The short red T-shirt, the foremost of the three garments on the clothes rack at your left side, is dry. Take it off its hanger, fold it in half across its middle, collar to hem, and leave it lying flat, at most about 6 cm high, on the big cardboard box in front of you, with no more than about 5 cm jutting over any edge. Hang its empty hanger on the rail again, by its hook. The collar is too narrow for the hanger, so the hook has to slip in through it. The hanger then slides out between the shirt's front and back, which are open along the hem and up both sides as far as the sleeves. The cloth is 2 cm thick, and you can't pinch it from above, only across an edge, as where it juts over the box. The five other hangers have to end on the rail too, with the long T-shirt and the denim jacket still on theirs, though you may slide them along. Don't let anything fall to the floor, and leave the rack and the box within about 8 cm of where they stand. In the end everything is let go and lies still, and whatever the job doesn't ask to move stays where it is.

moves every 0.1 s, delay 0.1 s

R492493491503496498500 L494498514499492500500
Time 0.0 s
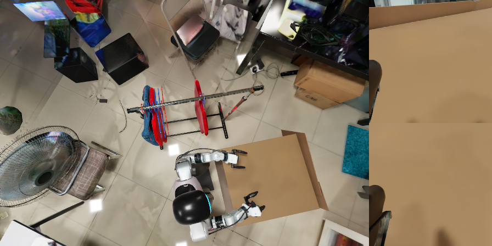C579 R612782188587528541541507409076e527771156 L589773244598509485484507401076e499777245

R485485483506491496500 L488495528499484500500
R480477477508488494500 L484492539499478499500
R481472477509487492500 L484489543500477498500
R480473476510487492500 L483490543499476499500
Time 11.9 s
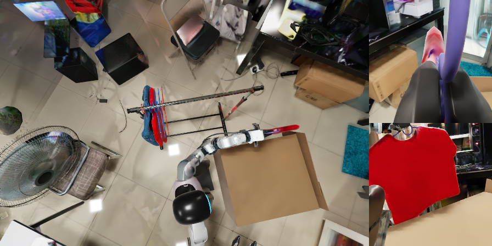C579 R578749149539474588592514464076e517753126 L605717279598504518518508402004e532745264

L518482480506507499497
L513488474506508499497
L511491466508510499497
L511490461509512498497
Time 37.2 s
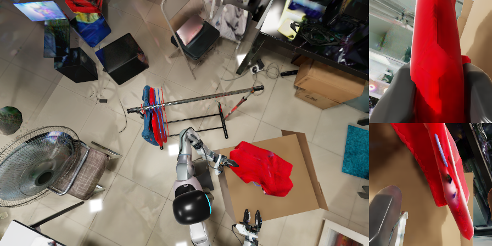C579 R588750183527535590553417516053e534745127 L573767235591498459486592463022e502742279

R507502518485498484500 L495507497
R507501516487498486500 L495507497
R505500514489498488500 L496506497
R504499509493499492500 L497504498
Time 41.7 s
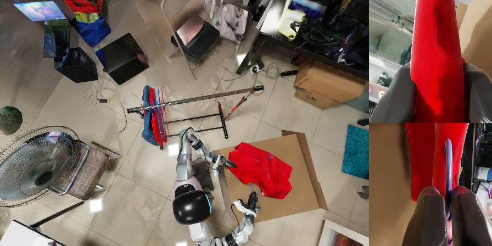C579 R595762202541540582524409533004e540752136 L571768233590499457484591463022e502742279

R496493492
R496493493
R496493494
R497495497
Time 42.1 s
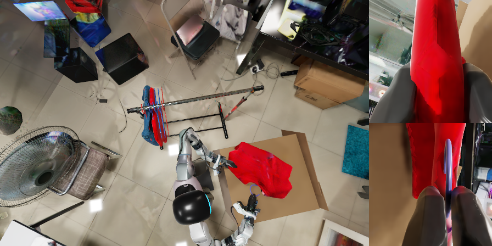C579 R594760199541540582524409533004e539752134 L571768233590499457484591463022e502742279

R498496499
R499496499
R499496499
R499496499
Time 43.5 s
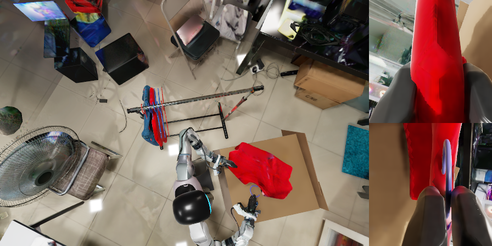C579 R594759199539539583523408532004e539751134 L571768234591499458484592463022e502742279

R502509510503488505498
R504512514502492505498 L498499496
R506513518501495504498 L498499495
R507514520500498503498 L498498495
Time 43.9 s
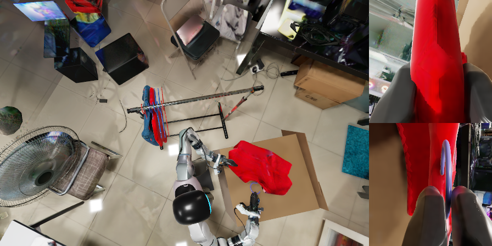C579 R595760203527538589522408532004e545749138 L572769236592500460484592464022e502742279

R508514518 L498498494
R508512514 L499498495
R506509508 L499498497
R505508507 L499499498
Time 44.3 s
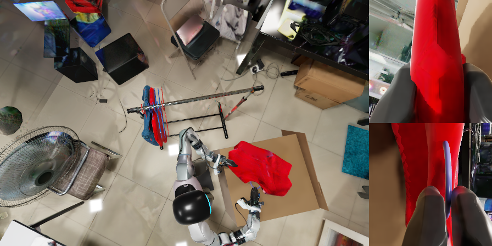C579 R597763209524537590523408532004e549750143 L572769235591500459484592463022e502742279

R505508508 L499499498
R505508509
R505508509 L500499498
R504508509 L499499497
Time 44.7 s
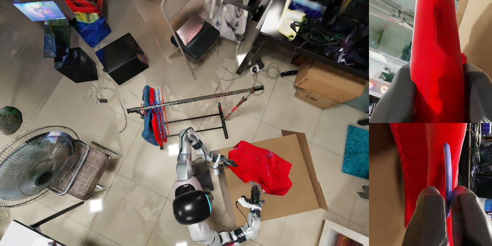C579 R598764210525537590523408532004e550751145 L572769235592500460484592464022e502742279

R504509510 L499499497
R503508508 L499499497
R502507505 L499499497
R500506503 L499500498
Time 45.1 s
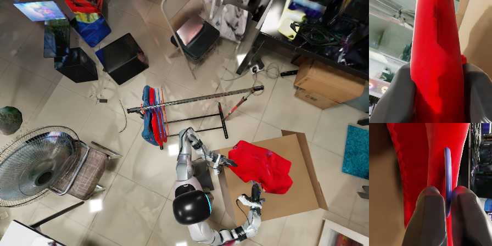C579 R599764212525537590523408531004e551751147 L572769235591499459485592464022e502742279

R500506503
R500506503
R500506503
R500505502
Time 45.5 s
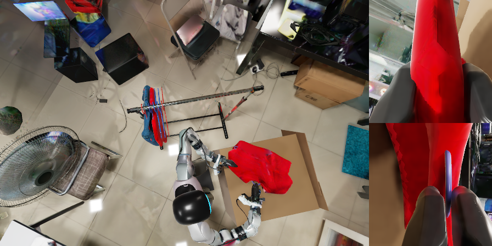C579 R599765213525537590523408531004e551751147 L572768234591499458484592463022e502742279

R500503501
R500502500
hold
hold
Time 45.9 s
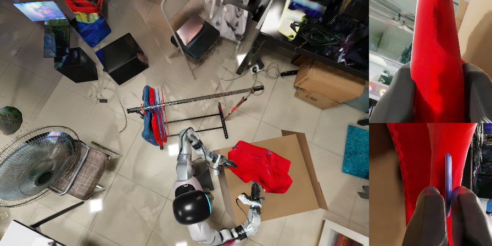C579 R599766213525538589524408532004e551751147 L571768234591499458484591463022e502742279

hold
hold
R500497499500498500498 L501497501
R501494499501496501498 L500494501
R500492499502495502498 L501492501
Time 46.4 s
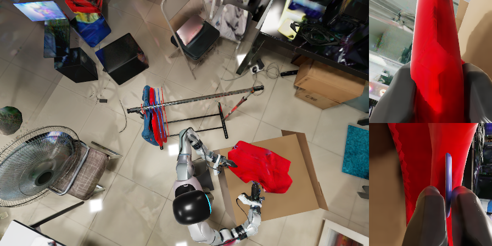C579 R600765213524539589523409533004e551750148 L571768234591499458484591463022e502742279

R500490499502495503498 L502490501
R499492499502497502530 L502492502
R498494500502498501530 L502495502
R499496499502499500522 L503498504
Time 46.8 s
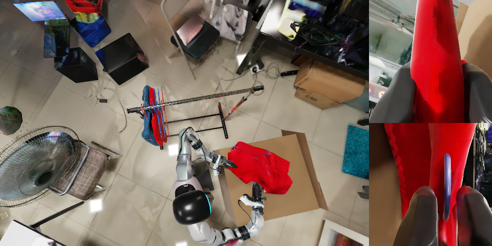C579 R600764213519539590524409534019e554748149 L571766233590499457483591462022e501741279

R500496499502499499505 L504499507502497500490
R500497499 L504499507502497500490
R500495500 L504499507501497500490
R500496500 L503500506
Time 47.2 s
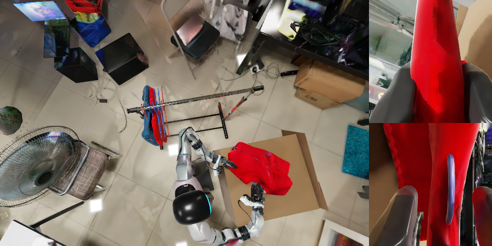C579 R600764213518538591524409534033e554748149 L571766233590499457483591462022e501741279

R498495494 L502500504
R496493489 L501500503
R494492487 L501500502
R495494492
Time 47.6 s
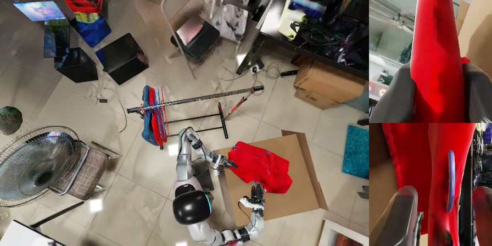C579 R599763211519538591524409533033e553748147 L571766234591500458483591463022e501741279

R496494494
R497495494
R497496492
R497496492
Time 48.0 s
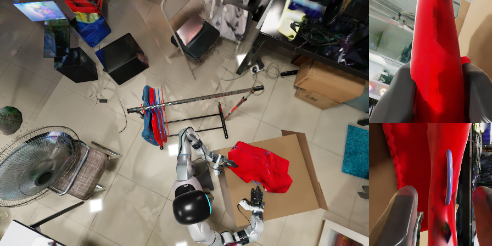C579 R598761208518538591523409533033e552747145 L571766234591499458484591463022e501741279

R497496492
R497496493
R498497496
R499498498
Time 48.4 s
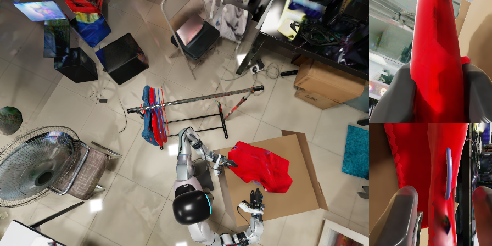C579 R597760206518537591523409533033e551747143 L571766234591499459484591463022e501741279

hold
hold
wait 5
R496498490504502507507
R493496481509503513507
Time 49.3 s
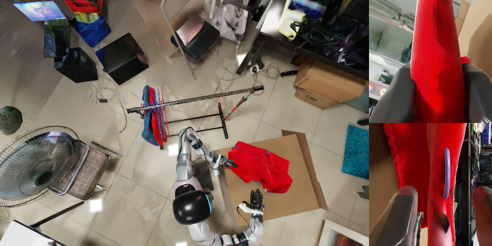C579 R597760205518537591524409532034e550747142 L571766234591499458484591463022e501740279

R491493476513504517508 L505490506493497502490
R491491476515503518505 L509480513486495505490
R491491475515504518506 L513473518480493507490
R492491474515504518500 L514472519478493508490
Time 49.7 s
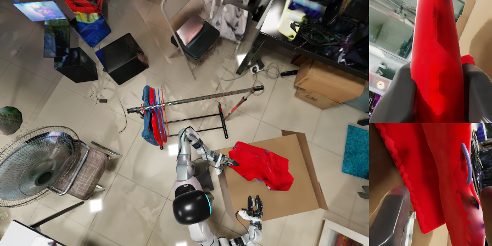C579 R594758197515528595543412519043e546748138 L573762237593499462482587454022e501739279

R491492474514504518505 L515472520477494507490
R492491474515504518500 L516473522477494506490
R491493474514504519506 L517475525477495505490
R492493474514504519500 L518476528478495505490
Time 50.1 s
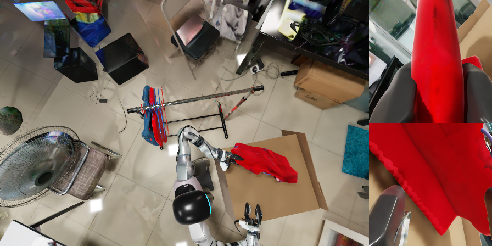C579 R590756188515516598562421503049e541748133 L578754244595498470479570431022e500735280

R492493473514504519506 L518477531478495505490
R492492474514504519500 L517478532477495505490
R492492474514504519505 L517479534476495504490
R492493474514504519500 L517480536477495503490
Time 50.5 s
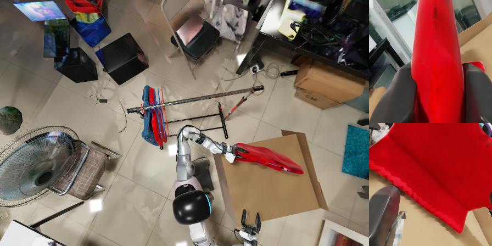C579 R587754178517504598578438489056e536748130 L584749253597499476479547415022e500733280

R492493473514504518506 L516480537477495502490
R492493473514504518500 L516481538477495502490
R492493473514504518506 L514482537478495501490
R491493473514504519500 L513483536479495501490
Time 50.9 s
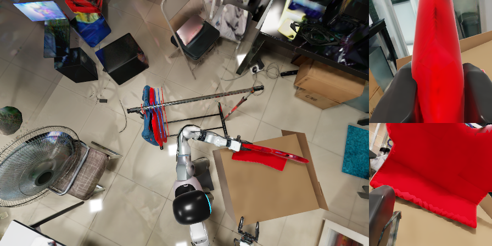C579 R584752169522492597588460476063e530747127 L589745264598499481482521404022e501733280

R491494472513503519505 L511486533481496501490
R491494472513503519500 L509487531483496501490
R493494474512503517506 L505488522489497499490
R494495478511503515500 L502489513495498498490
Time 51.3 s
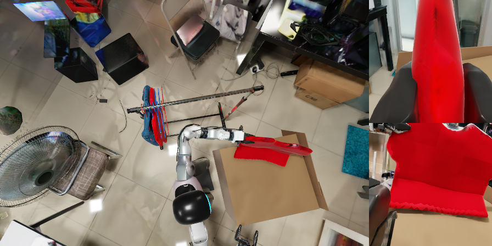C579 R581750159529482594593485468069e525746124 L593744274599500486486499401022e502734280

R495496482509503513500 L501490505499499497490
R496499488505502509500 L501491503
R497500490503501507500 L501491503
R497501491503501506500 L500490503
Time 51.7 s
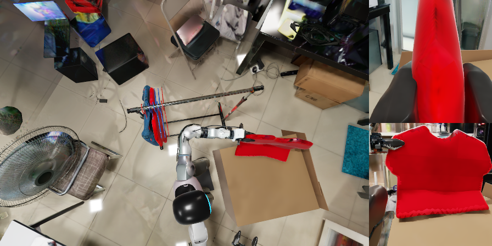C579 R580749154534476591594500465072e522744122 L593743275599499487487496401022e502734280

R497502489503502507500 L500492502
R497502488503502508500 L500494501
R497501489503502507500 L500496501
R497502489503502507500 L500497501
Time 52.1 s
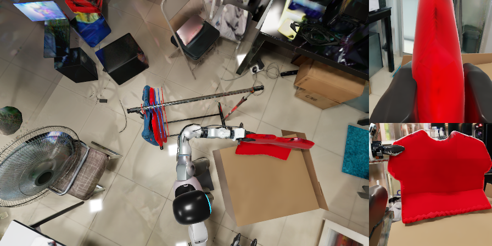C579 R579748151537474589593508464072e520743122 L593742276599498488488497401022e502734280

R498502491501502506500 L500498501
R499503494500501504500e495504500
R499503496499501503500e496505501
R499505498498501502500
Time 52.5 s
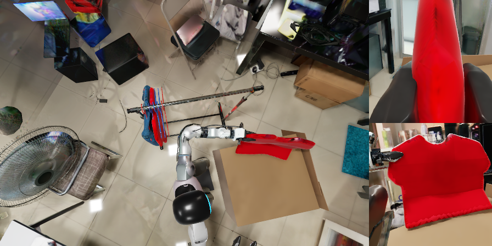C579 R578747149539472588592513464072e519742121 L593741276599497488488497401022e502734280

R499505498497501502500
R499506499
R499505499
R500503499
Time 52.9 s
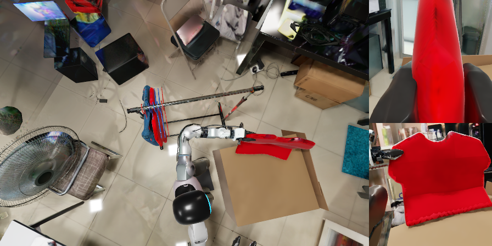C579 R578748149539474588592513464072e518743122 L593741276599497488488497401022e502734280

R500502499
hold
hold
hold
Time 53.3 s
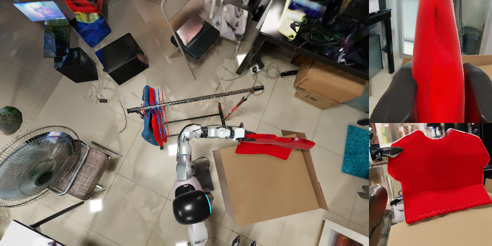C579 R578749149539475588592514463072e518743122 L593741276599497488488497401022e502734280

hold
L500498497
L500496494500500499490
L499494491
L499494489500501499490
L499495488
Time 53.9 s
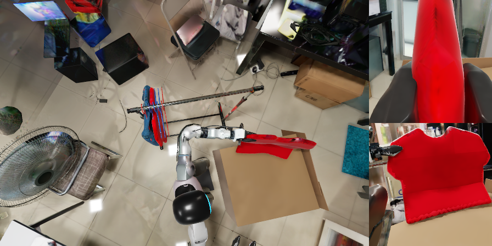C579 R578749149539475588592514463072e518743122 L593739275599496488488497401022e502734280

L499497488
L499498488
L499498488501501500490
L499499487
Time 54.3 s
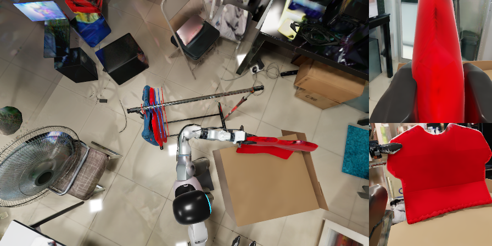C579 R578749149539475588592514463072e518743122 L593738271599495488488497401022e502733280

L498498488
L498498488502501500490
L499498489
L499499490503500500490
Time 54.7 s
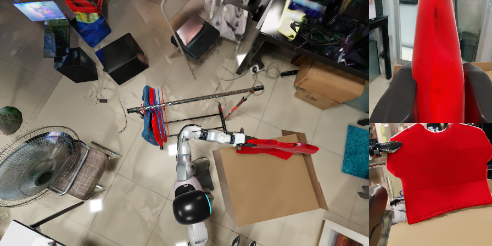C579 R578749149539475588592514463072e518743122 L592736268599494488487498401022e502733280

L499498491
L499497492
L500496494
L500495496502501501490
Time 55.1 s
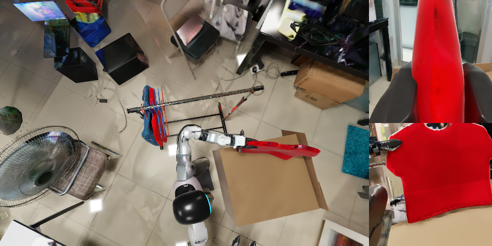C579 R578749149539475588592514463072e518743122 L592734266599494488488500401022e502732280

L500495497
L500495498
L500495497
L500498498
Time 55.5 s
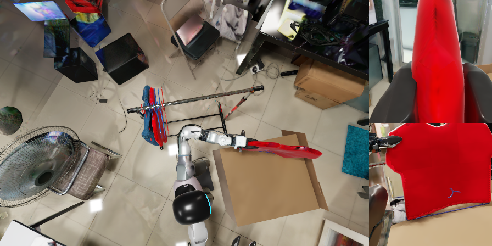C579 R578749149539475588592514463072e518743122 L592732265599494487488501401022e502731280

L500501498
L500503498
L500503498
L500503498
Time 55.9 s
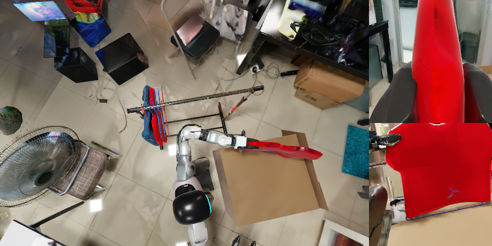C579 R578749149539475588592514463072e518743122 L592731265599494487487501401022e502730280

L500502499
L500502499
hold
hold
